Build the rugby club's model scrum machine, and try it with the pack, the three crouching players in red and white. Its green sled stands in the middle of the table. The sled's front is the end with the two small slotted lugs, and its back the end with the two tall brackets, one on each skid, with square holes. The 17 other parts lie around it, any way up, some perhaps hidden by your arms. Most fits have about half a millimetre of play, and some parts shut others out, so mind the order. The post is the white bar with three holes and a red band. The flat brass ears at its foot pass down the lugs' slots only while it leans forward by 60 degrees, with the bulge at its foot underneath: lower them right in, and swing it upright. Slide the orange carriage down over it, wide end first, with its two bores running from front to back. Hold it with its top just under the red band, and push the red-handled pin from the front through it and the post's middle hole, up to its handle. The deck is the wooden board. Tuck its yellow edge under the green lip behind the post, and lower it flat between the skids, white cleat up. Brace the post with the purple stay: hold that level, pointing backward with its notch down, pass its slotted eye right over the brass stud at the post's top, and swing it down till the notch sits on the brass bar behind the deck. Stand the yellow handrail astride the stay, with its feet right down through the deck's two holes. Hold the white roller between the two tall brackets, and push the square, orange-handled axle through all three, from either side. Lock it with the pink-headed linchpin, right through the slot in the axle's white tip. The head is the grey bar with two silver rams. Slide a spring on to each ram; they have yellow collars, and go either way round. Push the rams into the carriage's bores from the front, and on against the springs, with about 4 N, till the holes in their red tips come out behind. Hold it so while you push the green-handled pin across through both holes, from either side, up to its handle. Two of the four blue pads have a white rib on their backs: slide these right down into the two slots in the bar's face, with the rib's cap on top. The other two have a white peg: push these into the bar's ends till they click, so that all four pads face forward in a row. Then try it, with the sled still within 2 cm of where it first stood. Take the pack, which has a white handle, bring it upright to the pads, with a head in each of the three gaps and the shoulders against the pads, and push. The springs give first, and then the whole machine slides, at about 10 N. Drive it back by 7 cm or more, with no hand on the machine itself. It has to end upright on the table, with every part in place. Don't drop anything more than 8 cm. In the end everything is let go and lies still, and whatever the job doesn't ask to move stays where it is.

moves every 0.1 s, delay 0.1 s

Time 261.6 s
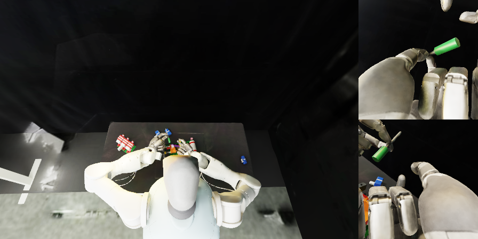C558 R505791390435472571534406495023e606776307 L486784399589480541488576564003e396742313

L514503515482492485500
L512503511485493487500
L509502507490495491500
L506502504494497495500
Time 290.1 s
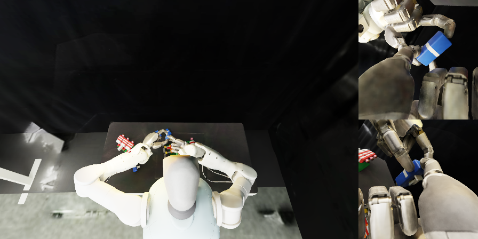C558 R485778386407482532514402486057e600769320 L486775389587544523483482597026e390733306

L500500500500500500477
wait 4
R500500500500500499515
R500500500500500499515
R500500500500500500515
hold
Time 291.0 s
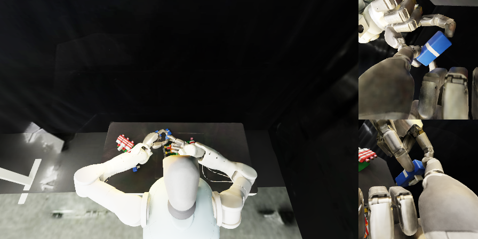C558 R485778386407482532514402486064e600769320 L486775389587544523483482597026e390733306

hold
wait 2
R508500498
R516501495
R518502495
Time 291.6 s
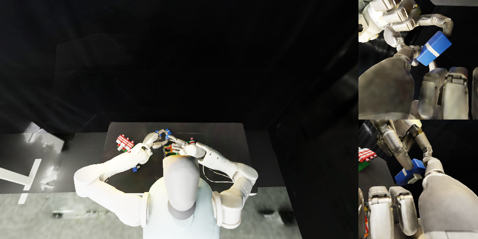C558 R487778385407482532514402485066e602768319 L486775389587544523483482597026e390733306

R518501496
R510501498
R502501499
hold
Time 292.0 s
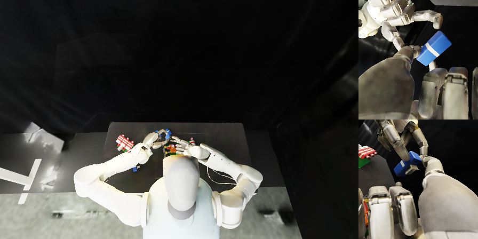C558 R493778384407482532514402485066e607767316 L486775389587544523483482597026e390733306

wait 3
L491510495499500498490
L483519491498500497490
L474531487496499495490
L469540484495499493490
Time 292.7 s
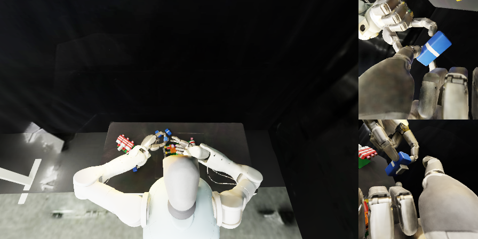C558 R493778384407482532514402486066e607767316 L481781386588541522482485597026e389735303

L469550482494499493490
L473554482494499493490
L487550487495499494490
L500544492496500496490
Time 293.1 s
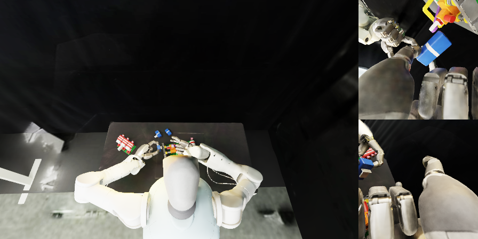C558 R493778384407482532514402486066e607767316 L469802379592534521480495598026e389741301

L508529497498500498490
L511517500e507519503
L507507501e503513498
L501503499
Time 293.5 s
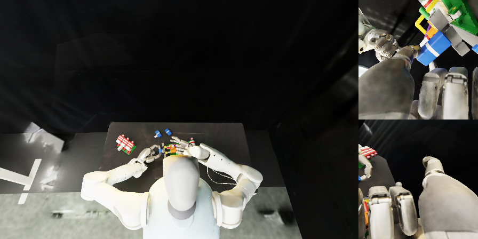C558 R493778384407482532514402486066e607767316 L472813378593532520479498598026e392749305

hold
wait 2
L503502501
L505505502499499500490
L505507502
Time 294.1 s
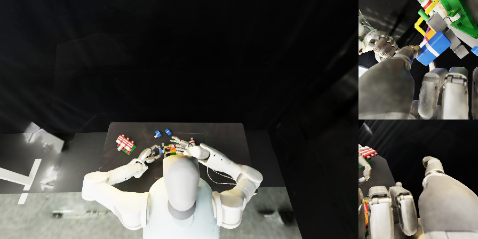C558 R493778384407482532514402486066e607767316 L473814378593532520479499598026e393750305

L504508502
L502509501e502510496
L501509500e501511494
L500506499
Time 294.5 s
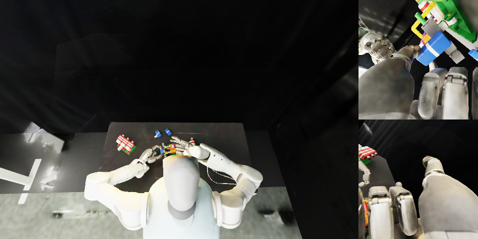C558 R493778384407482532514402486066e607767316 L474818379592532521478499598026e394753305

hold
hold
hold
L500505500499500501490
L500510500
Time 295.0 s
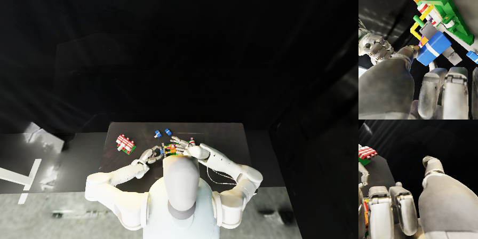C558 R493778384407482532514402486066e607767316 L474819379592533521478500598026e394754305

L500511500
L500509500
L500505500e501507495
L500503500e500506495
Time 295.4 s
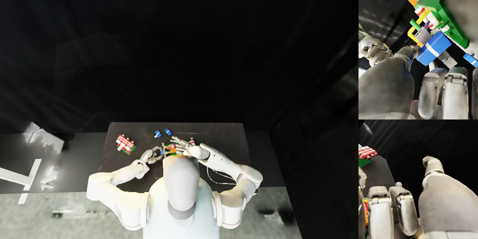C558 R493778384407482532514402486066e607767316 L474822379592533520479499598026e396756305

L500503499
L500502499
L500502500
L500502500
L500502499
L500502500
L499502499
L499502499
L499502499
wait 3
L499501500499500500515
L500500500499500500515
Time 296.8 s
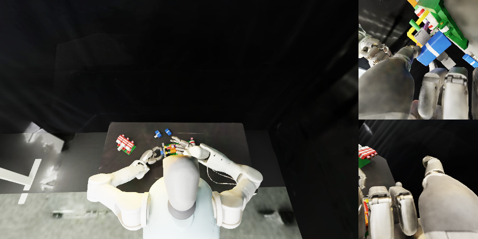C558 R493778384407482532514402486066e607767316 L474823379592533520479500598026e395757304

L500500500500499500512
hold
hold
hold
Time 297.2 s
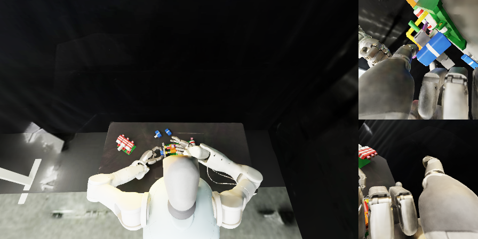C558 R493778384407482532514402486066e607767316 L474823379592533521478500597035e395757304

hold
L495493499
L490486498
L488485498
L489487497
L493493498
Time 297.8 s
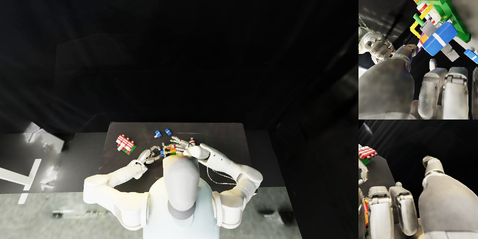C558 R493778384407482532514402486066e607767316 L470818378592533521478500597035e392754301

L498499500
hold
hold
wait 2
R510502502505500495500 L499492512495503496536
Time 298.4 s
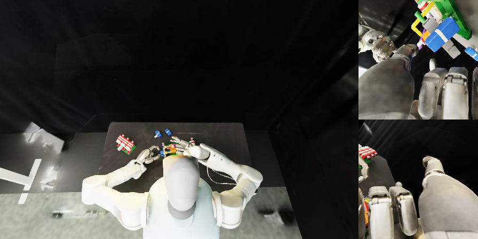C558 R493778384407482532514402486066e607766316 L469817378592533521478500597035e391752301

R519504504510499490500 L498483523490506491536
R528506507516498485500 L501481537485507498516
R534509508519498482500 L503486547481507507500
R537509509520498481500 L505493549483503517500
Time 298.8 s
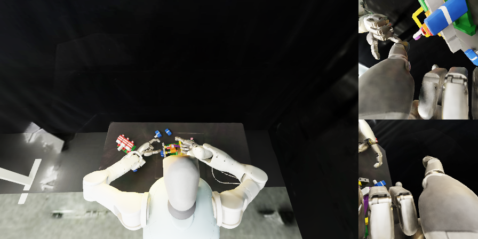C558 R502781385404494528497405468066e612761314 L469812390594533507486520597070e394750306

R538509509521497480500e519473492 L508502548485501526500
R539510509522497479500e517474491 L510511545487498531500
R539508510522498480500 L512516541490495532500
R534508508518498483500 L513521536493494531500
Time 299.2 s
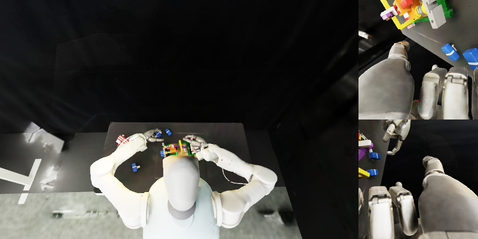C558 R518786389405515526472426439066e620751310 L471815410573568497473533590070e403744321

R529507507515498485500 L515523533495494531500
R520505505511498489500 L515522526497494525500
R514503503508499493500 L515519520499495519500
R507501501504500497500 L510518517500496514500
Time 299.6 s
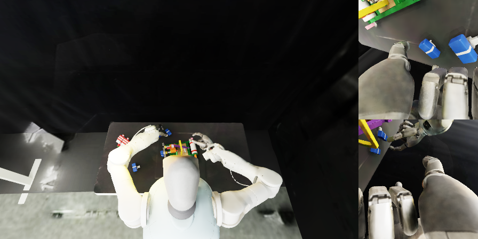C558 R528789391408528527461446425066e623747306 L476825423540592498451523584070e423743335

R502500501 L511516515500497512500
L509514512500497509500
L509512511500497507500
L505504509500498504500e525498505
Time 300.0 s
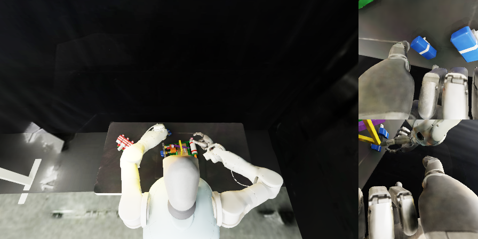C558 R529789391409529528460448424066e623747306 L479831430524597500444514581070e438747340

L505496506500499502500e515492504
L502494505
L502499500
hold
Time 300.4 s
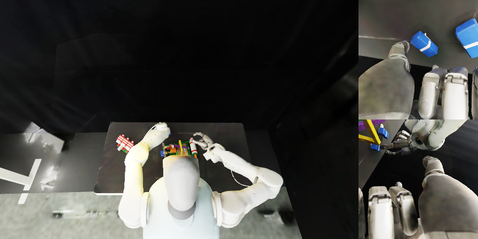C558 R530789391409529528460448424066e623747306 L480831432521598501442512580070e445746341

hold
L502510500
L505520500
L506520498
L504513498
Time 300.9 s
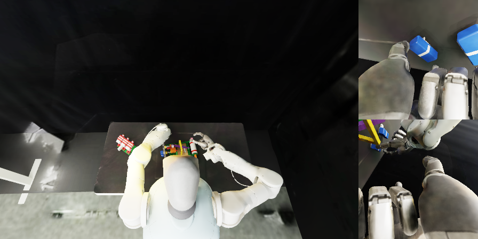C558 R530789391409529528460448424066e623747306 L481836432521598501441512580070e448750341

L502509499
L502508499
L501505500
L501502500
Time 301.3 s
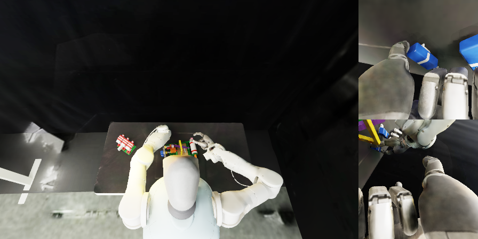C558 R530789391409529528460448424066e623747306 L482840432521598501441512580070e451753340

hold
hold
hold
L500500500501500499460
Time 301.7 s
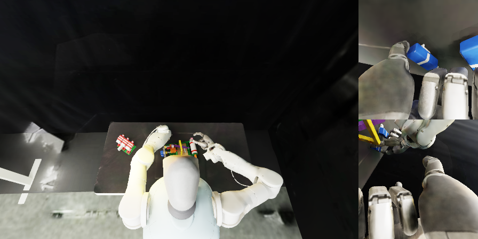C558 R530789391409529528460448424066e623747306 L482840432521598501441512580070e451753340

L500500500501500499460
L500500500500500500460
L501500500500500500460
L500500500500500500460
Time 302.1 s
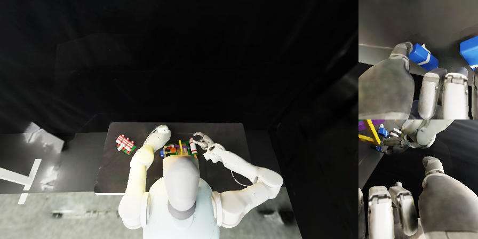C558 R530789391409529528460448424066e623747306 L482840432521598501442512580058e451753340

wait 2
L500490500
L500480500
L495475499499500490490
L494474495497500480490
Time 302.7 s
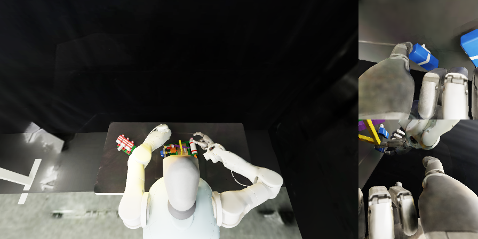C558 R530789391409529528460448424066e623747306 L483835431524597500443514581058e445749340

L485474490493497472490
L483474484490495465490
L478477479489491464490e452496481
L477481475487489465490e456499478
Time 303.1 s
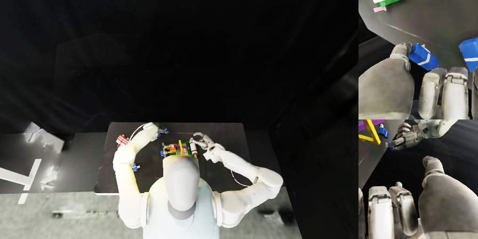C558 R530789391409529528460448424066e623747306 L478823425565576492453548574058e425745336

L477485471486485469490
L479488467485483471490
L480492464485480473490
L482494462484478475490
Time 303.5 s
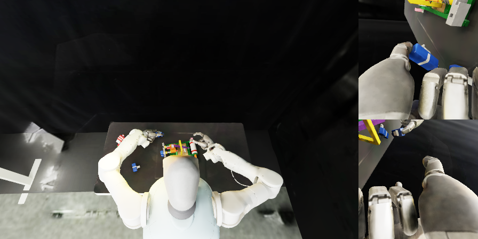C558 R530789391409529528460448424066e623747306 L470816412593536499470581550058e407746324

L487497460482477477490
L492499459481477479490
L500502465482482483490
L505504472483486485490
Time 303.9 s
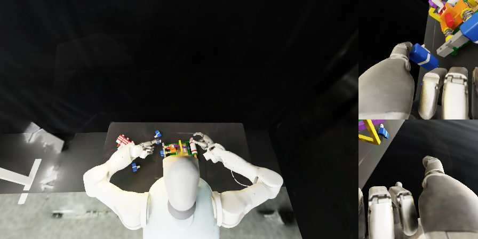C558 R530789391409529528460448424066e623747306 L466814396596507526488598518058e394747308

L509506483489491490490
L510509492494496495490
L507504498497499497490
hold
